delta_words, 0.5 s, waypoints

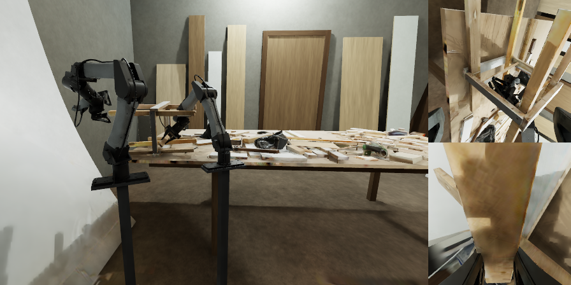R -300 254 1261, -68 65 -35, 68 73 6, 29. L -500 69 1018, 15 60 78, -18 -76 62, 98. Camera 333, 0 20 98, 100 -1 0

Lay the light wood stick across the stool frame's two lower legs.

R left 16 down 9 away 6 tipaway 1 cw 8 tipright 1 close 29 L tipaway 0 open 1
